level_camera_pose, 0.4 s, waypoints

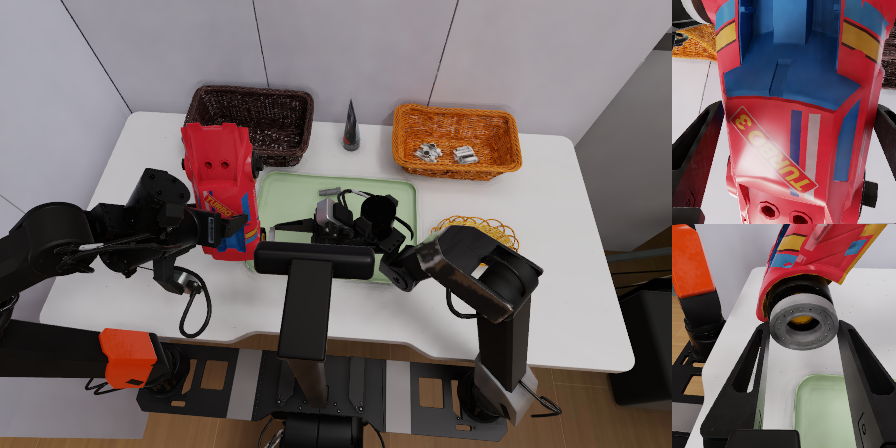R -99 632 324, -100 1 0, 0 2 100, 40. L -189 555 331, 34 67 66, -94 18 29, 90. Camera 799, 0 87 49, 100 -1 0
R475658331400501500500502600040 L453639333534567566406518529090

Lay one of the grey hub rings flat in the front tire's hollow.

R473659331400501500500502600027 L453639333534567566406518529050
